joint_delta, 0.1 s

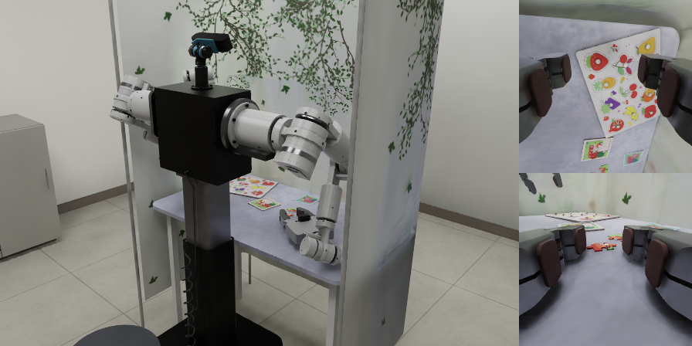R joints -36 93 78 92 127 116 155, 420 -66 18, 57 82 -9, 82 -57 -3, 61. L joints 31 108 66 107 -136 135 -49, 442 434 117, 26 0 -97, 96 -3 26, 102. Camera -1083 -1141 869, 72 60 -34, 64 -77 0

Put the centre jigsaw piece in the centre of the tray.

R480507559539531517440499
